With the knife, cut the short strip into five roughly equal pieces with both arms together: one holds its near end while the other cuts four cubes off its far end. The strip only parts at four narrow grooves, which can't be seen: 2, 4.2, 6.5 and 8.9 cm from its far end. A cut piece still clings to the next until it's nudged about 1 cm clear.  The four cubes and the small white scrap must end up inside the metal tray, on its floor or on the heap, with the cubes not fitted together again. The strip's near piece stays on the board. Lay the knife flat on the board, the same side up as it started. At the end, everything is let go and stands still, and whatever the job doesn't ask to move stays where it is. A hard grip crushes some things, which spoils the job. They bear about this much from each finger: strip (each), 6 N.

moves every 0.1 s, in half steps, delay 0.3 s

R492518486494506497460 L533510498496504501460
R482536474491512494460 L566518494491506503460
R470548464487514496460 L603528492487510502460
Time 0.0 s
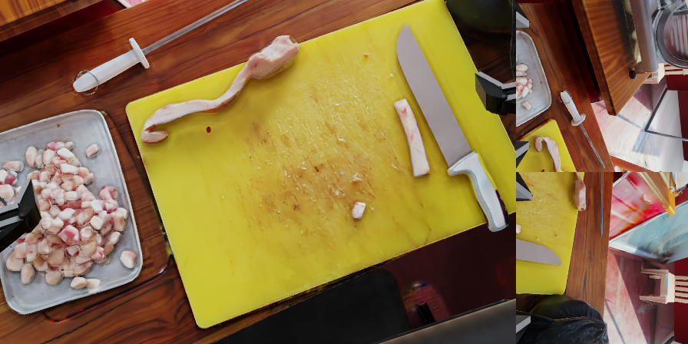C579 R577659319456560566584503554107e607647207 L425656280503557582600500497107e451645164

R469550460487516496460 L619532491486512501467
R468548462487514496469 L628532491486514501480
R469548460487514496481e475500479 L628530491486514501489
R470548462487516494494e473500479 L630530491486514501500
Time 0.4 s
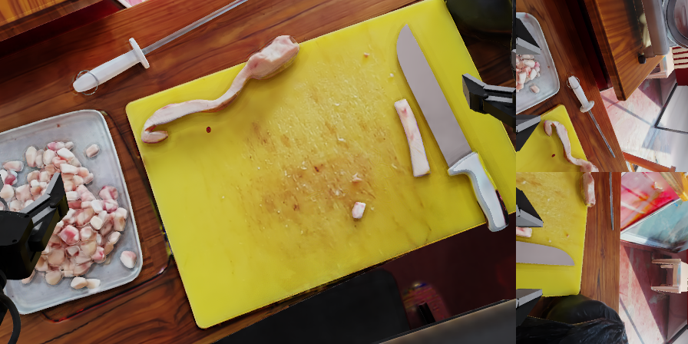C579 R575667314466567566590502544055e602648204 L442661278505564577600501492056e452646164

R471550460485514493500 L629528493486514501500
R466548461485514495500 L631528493486514501500
R470548462487516496500 L629528493486514501500
R468548462487514496500 L626534488481512503500e460516588
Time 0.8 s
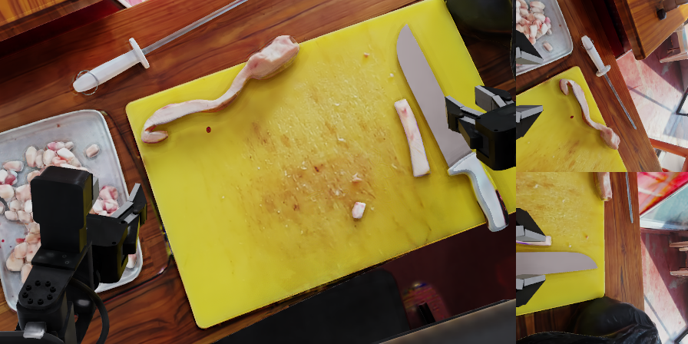C579 R570677307477575563594501533037e596648200 L466668276509572568599503484046e454648168

R471550460487514496500 L616532490479510504500e469520606
R486530477492508497500 L626534490477512506500e500526612
R502512490 L649536486475514506500e537528608
L663540485475516506500e572526598
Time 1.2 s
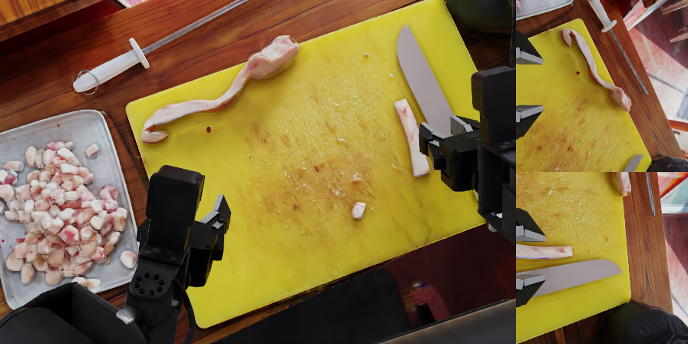C579 R563686300487580558597500522037e589648196 L488674275513577563597502477046e456652177

Re519500506 L669540486477518504500e588520585
Re523500508 L659536486481518503500e586510566
R508502501 L634532488483514503500
L610528489486512501500
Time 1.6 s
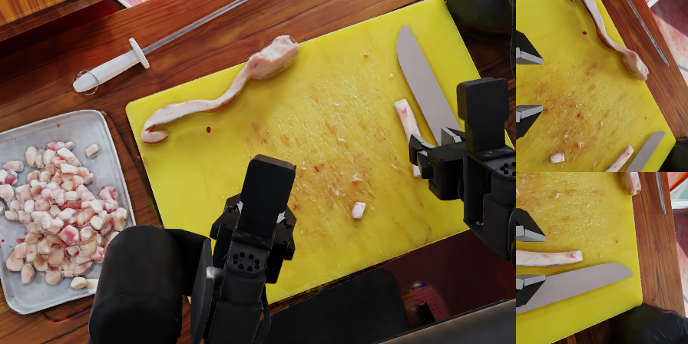C579 R562688299487581557598500521037e590648196 L514681272514586550595502470046e464655191

L595524491488510500500e537496543
Re519500508 L549514497494506501500e507498530
Re519500508 L516504499
R508500503
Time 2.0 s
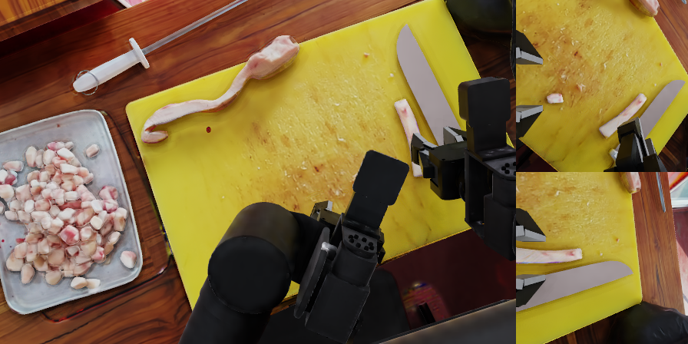C579 R563688299488581557598499521037e592647196 L537687270517590539593499462046e477656200

hold
hold
hold
hold
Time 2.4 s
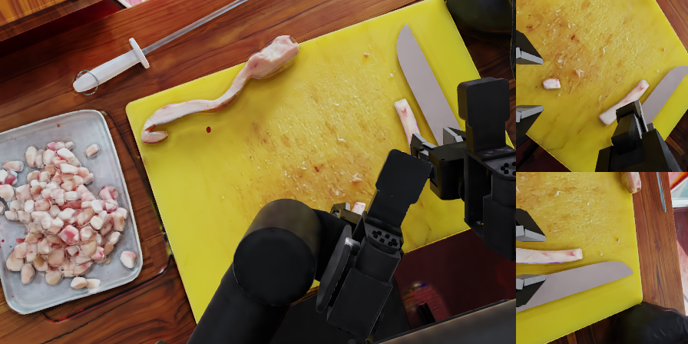C579 R564688299489581557598499521037e594647197 L539688270517591539592499461046e478656203

hold
hold
hold
R498520512500500500495
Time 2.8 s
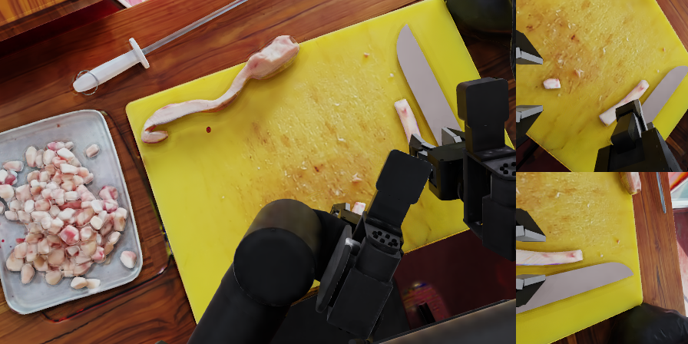C579 R563688299488581557598499521037e594647197 L539688270517591539592499461046e478656203

R496542524500502500495
R493554525498502500495
R492554523e528502525
R495544515500500500495e539498521
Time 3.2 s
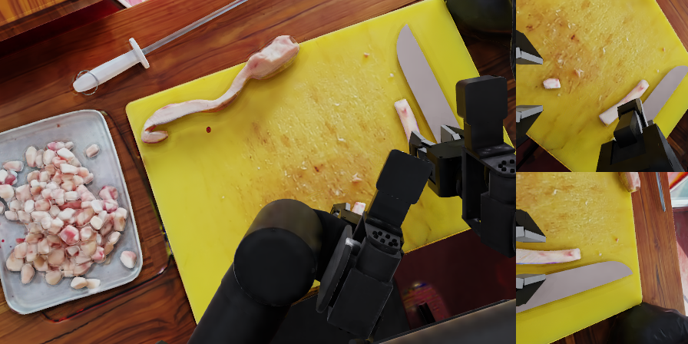C579 R564692301489581558598499520033e596648198 L539688270517591539592499461046e478656203

R501540506498498500495
R496524497498498500495
R494508497
R496500497
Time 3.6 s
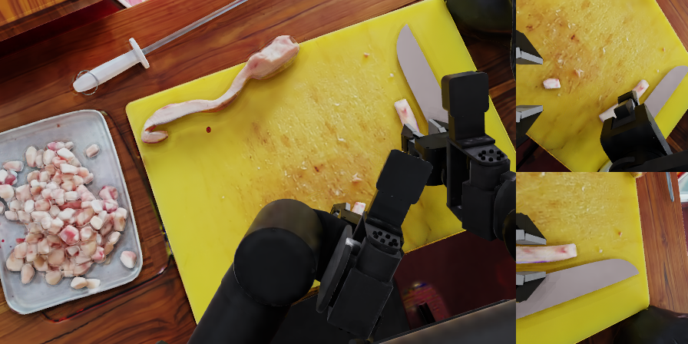C579 R563701305490581557598499519028e599648202 L539688270517591539592499461046e478656203

hold
hold
R498500498500500500495 L506522513500496500487
R498500498500500500495 L509544526500494500487
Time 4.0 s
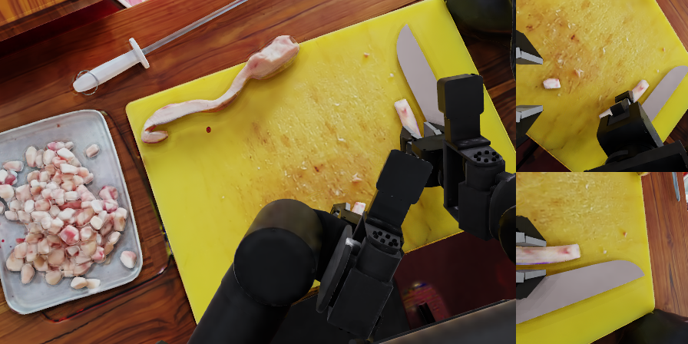C579 R563702305489581557598499520026e600648202 L539688270517591539592499461046e477656203

R498500500500500500495 L507556528500494502491e461498538
R500500500500500500495e526494511 L503558527500494502500e456496541
R500500500500500500495e532494512 L499550518
R504502499500498500495 L500540510
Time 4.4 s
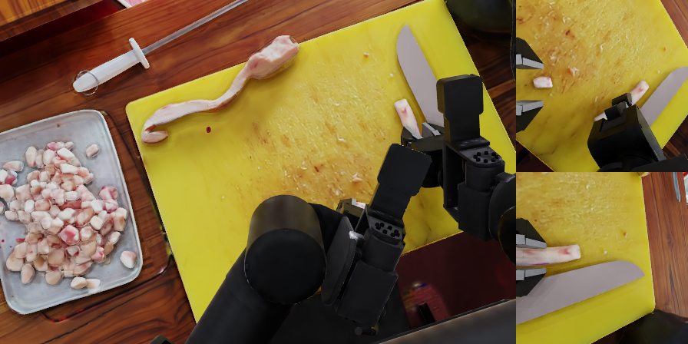C579 R563702305489581557598499520021e601648202 L541695274516591539594498465033e475655206

L500524502500500500475
L496510499500500500475e479496515
Re522496512 L498502500500500500484e481496515
Re520496512 L495502503
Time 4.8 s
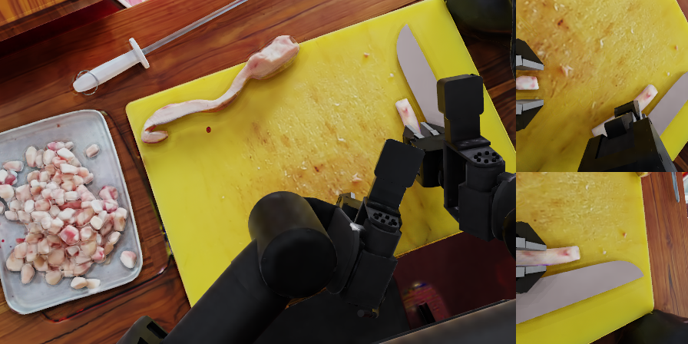C579 R563702305489581557598499520016e604647203 L541702277515591539594499466025e470655210

R485482495 L473468505
R466462488 L448436507
R426466481 L413432519502494500500
R403484474e472512509 L389448518502492500500
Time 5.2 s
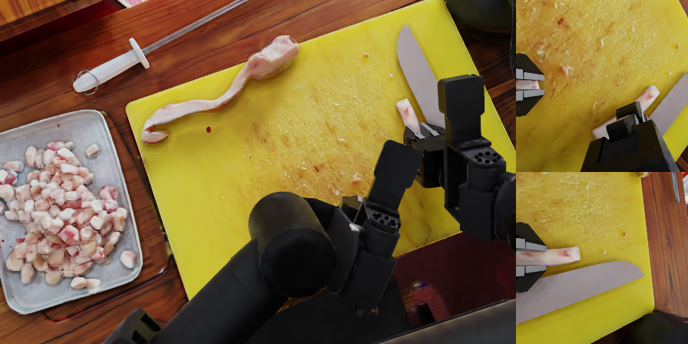C579 R562701304490582557598498520015e604647204 L540701276515591539594499465010e467654211

R386496465e475512514 L370474521502492500500e386478504
R390500466 L366490522502492500500e369468505
R389500464 L360498523502492502500
R391498464498496502500 L366496520500492500500
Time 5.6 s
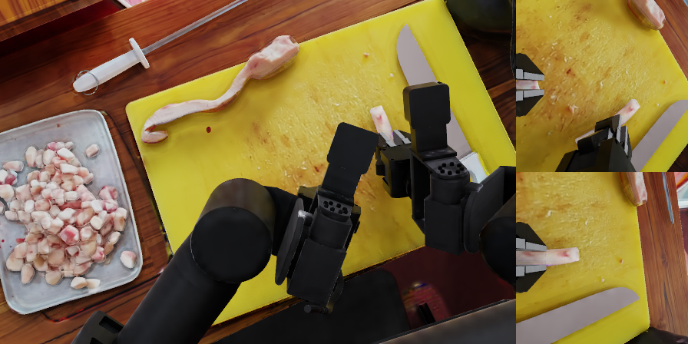C579 R546697299490581558598498519015e597649203 L521690279515591539595498468010e456653210

R391498464e464512520 L364496522502492502500
R393498464e467510525 L362496522502494502500
R393500462 L362496520502494502500e411442476
R393500462 L362496520502492502500e415436474
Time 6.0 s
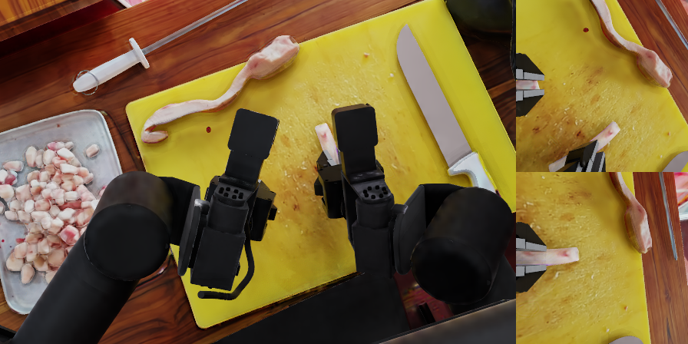C579 R525697292489582557598499520015e587651204 L494690283513591540596499473010e434645207

R393500462 L364494522502492502500
R395502463500496502500 L364496522500492502500
R412512468 L362496522500490502500
R430520473e485508560 L362496520502490502500
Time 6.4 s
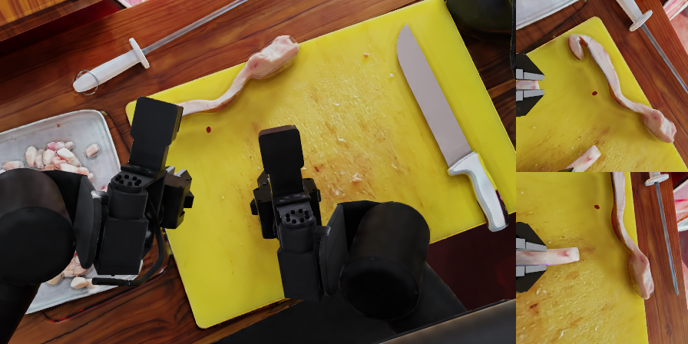C579 R504697285489582557598499521015e579653209 L468690286511591541597499476010e419634202

R462528483e497506548 L375504518502492502500
R487532494 L390516515500494500500
R505524497 L423530510
R507512497 L444538506
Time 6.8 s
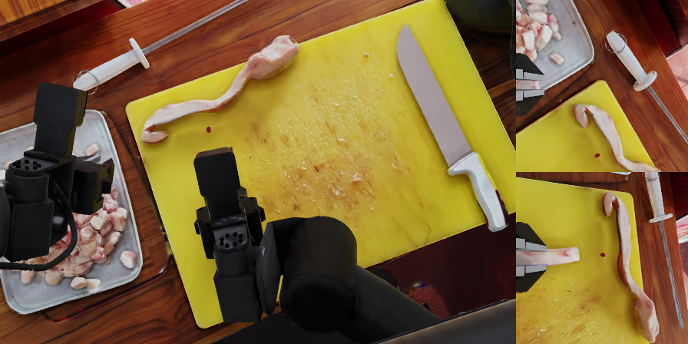C579 R489699280486581557597501523015e575654217 L442691289509591541598500480010e410624198

R507506497e512502523 L480526500
R507506497e512502523 L492508501e504506499
R508506499
R506506499 L502498502
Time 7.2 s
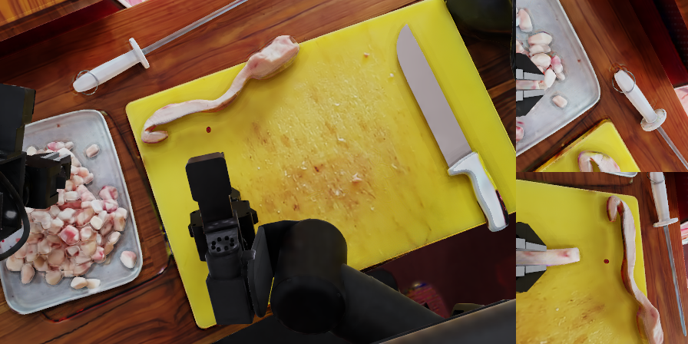C579 R488701280486581557597500523015e575654220 L430697291508591541598500482010e407621196

R506504499
R504504499
hold
hold
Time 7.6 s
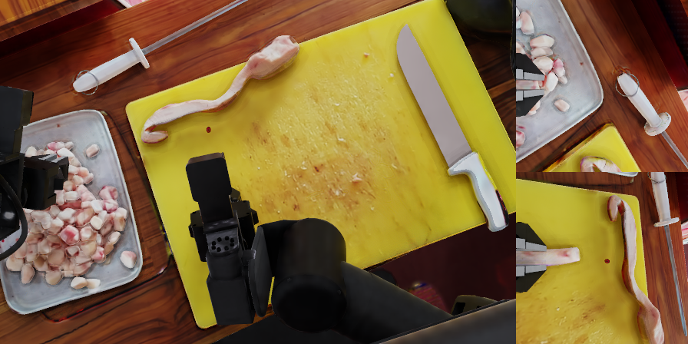C579 R489702280487581557597500523015e576655222 L430697291508591541598499482010e407621196

hold
hold
hold
R500500500500500500517 L502500500500498500524
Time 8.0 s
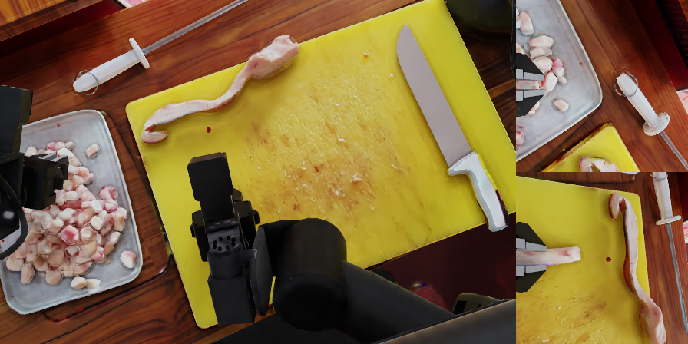C579 R489702280487581557597500522015e576655222 L430697291508591541598499482010e407621196

R500500500500500500517 L502500500500498500524
R504466499500500500512 L524472490500496500517
R510432500e506500511 L549446478500492500505
R550432507504498503527e548500505 L587458467502488500500
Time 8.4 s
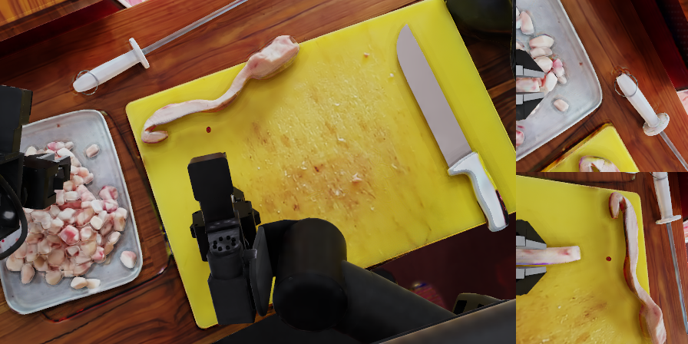C579 R489702280488581557597499522029e577655222 L430697291508591541599499483030e408622195

R587452512508496503527 L612486455502486500500
R619478507506496501518 L632502443499486496500
R623488504506494503505 L626502444498484498500e567570467
R629492505506496501500 L628504444498484498500e577572467
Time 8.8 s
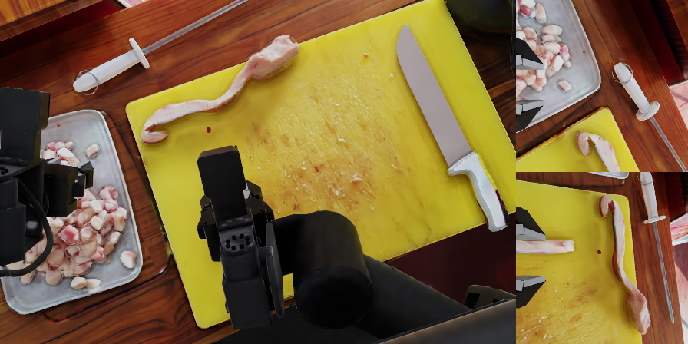C579 R499691281486580558597499524053e586654223 L444690285503591542600501491034e412627192

R629492505506496501500e623448459 L632504443499484494500
R627494505506496501500e624432455 L628504442499484496500
R632496502506496501500 L624504441498484498500
R631494503506496501500 L613508449499488496500
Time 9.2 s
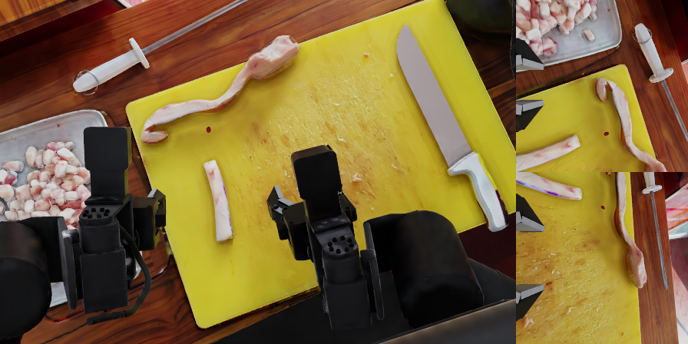C579 R523689282482578561596500528058e612646220 L468690274497590543600501504034e426639187

R631494503506496499500 L600512455499490496500
R630494503506494499500 L556508472498494498500
R630496499506494499500e588354498 L525502486e529508485
R630496499507494497500e567354500 Le518504491
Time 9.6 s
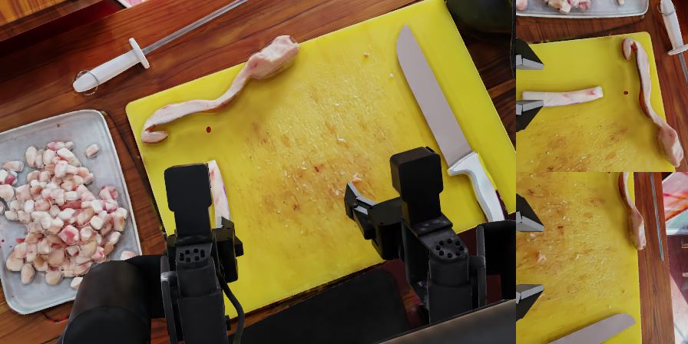C579 R549688283479574563595501531058e636626217 L489691265493590542599501515034e440648181

R633500496505494497500
R617502495503494496500
R603504492501496496500
R560502495e499464459
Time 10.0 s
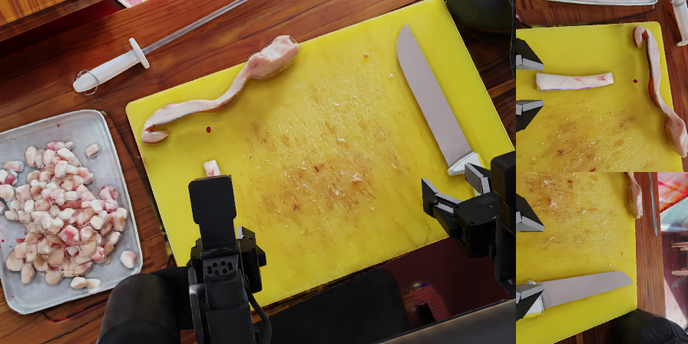C579 R573686285475570567594501534058e651601216 L492692264494591542599500515034e445649179

R527502497e496490475
hold
hold
hold
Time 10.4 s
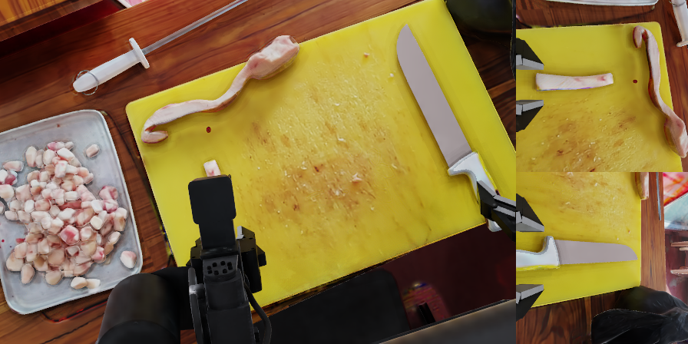C579 R587687284475571566593499536058e653589213 L492692264494591542599500515034e445649179

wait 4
R501526496
R501550494
R503560496
R502552502
R499544506
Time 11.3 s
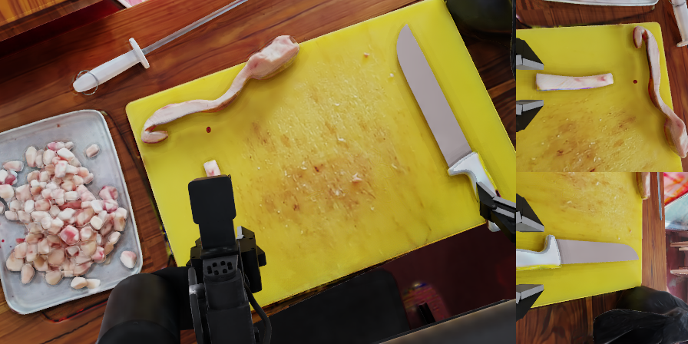C579 R587691283475570566593499536058e653592213 L492692264494591542599500515034e446649179

R497540506e487542483
R497522506502500500460e491526484
R500506502500500500460
R500500502500500500460
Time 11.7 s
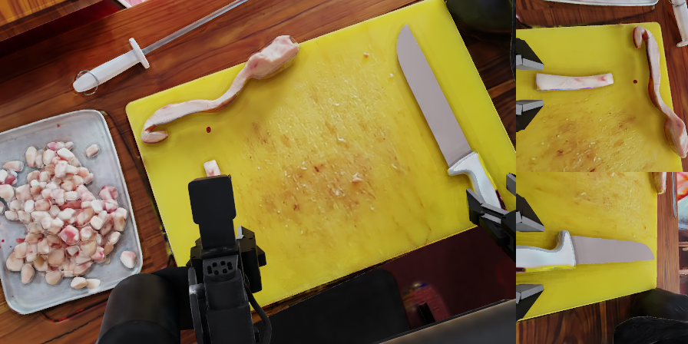C579 R587700284475570566593499537058e651599214 L492692264494591542599500515034e446649179

R500500500500500500471
R502500500500500500471
R502500500500500500471
R500462502
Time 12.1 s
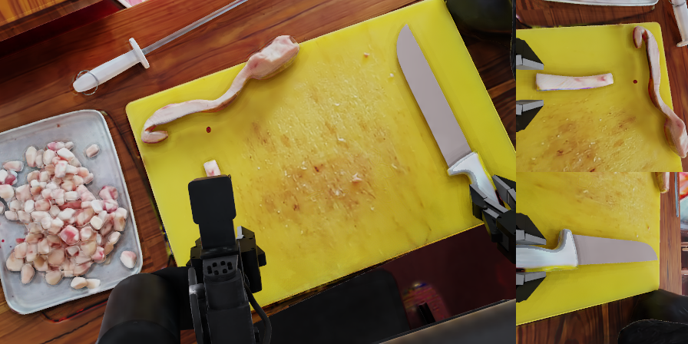C579 R586701284475570567593499536030e651601213 L492692264494591542599500515034e446649179

R500422502502498500490
R487418516520484491490
R482440521531472483490e504478503
R477466528538466479490e501508508
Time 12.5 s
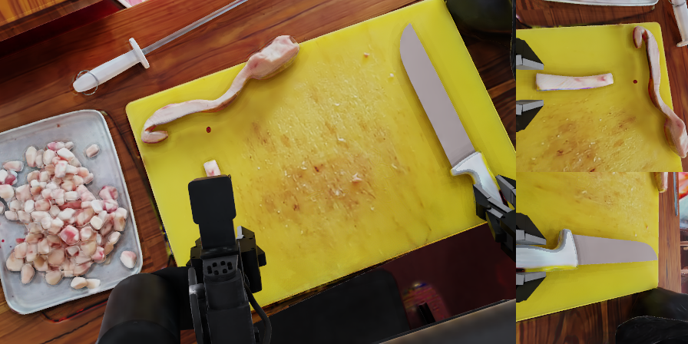C579 R586694284474570567593499537030e652597214 L492692264494591542599500515034e446649179

R476480534543466477490
R476490534545466478490
R473488536545464478490
R475490536545464478490
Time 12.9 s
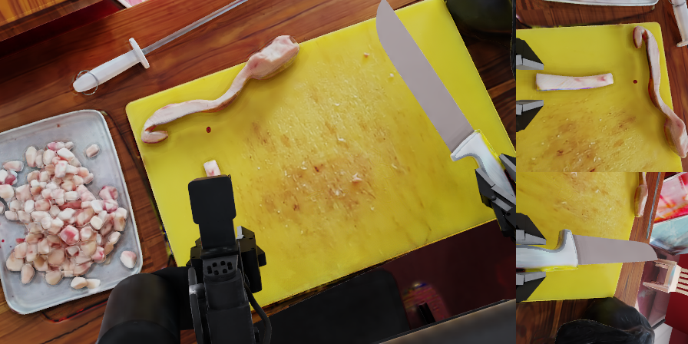C579 R582685289467555577580473553030e653594217 L492692264494591542599500515034e446649179

R475488538545462478490
R475488538545464478490
R474486540547464478490e491532517
R475486538547464478490
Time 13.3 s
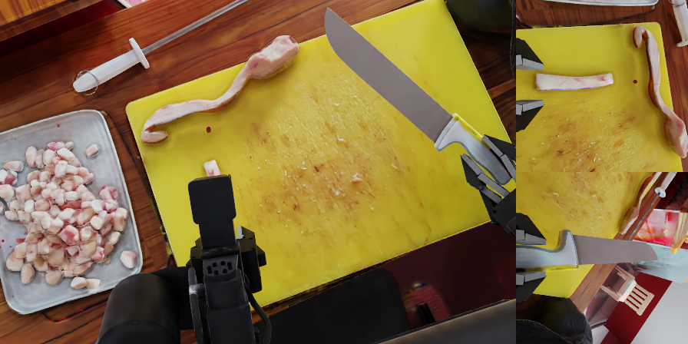C579 R577684295453536580557443559030e652600223 L492692264494591542599500515034e446649179

R475486538545464478490
R472486540545464478490
R474486540547464478490
R474486540547464478490
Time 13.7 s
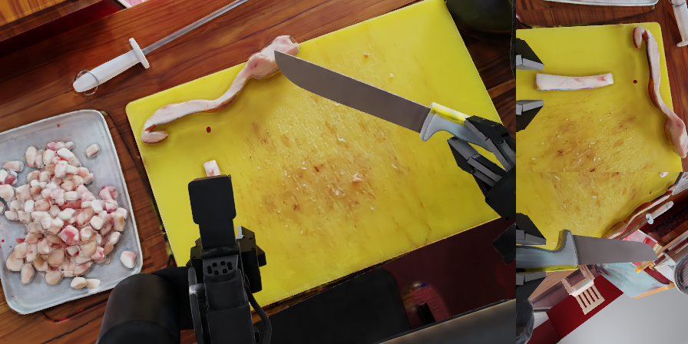C579 R572681302436520574530418548030e650605227 L492692264494591542599500515034e446649179

R476484540547464478490
R476482540544466480490
R477484538542468481490
R480484533535474486490
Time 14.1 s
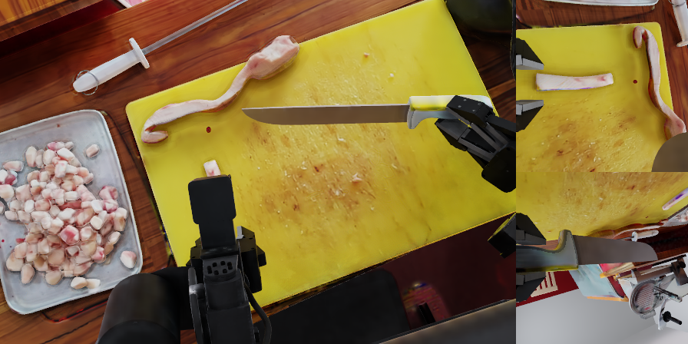C579 R566680308420511558503403523030e648610233 L492692264494591542599500515034e446649179

R485486528526480491490
R491490515513490496490
R497492508
R498496502
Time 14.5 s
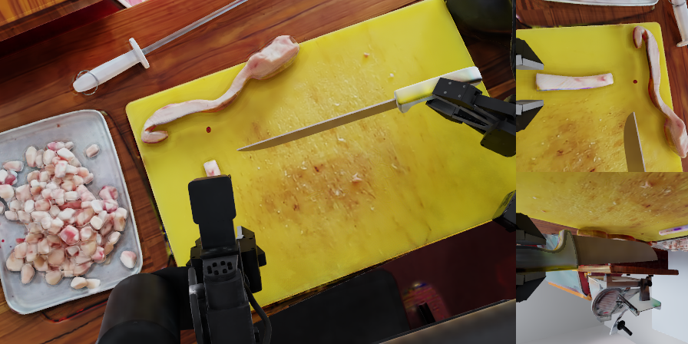C579 R563678314410509544489401498030e645614239 L492692264494591542599500515034e446649179

R498496502
R498496502
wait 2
L496526509
L491554519500504500500
L489560514500504500495
L490552508500502502495
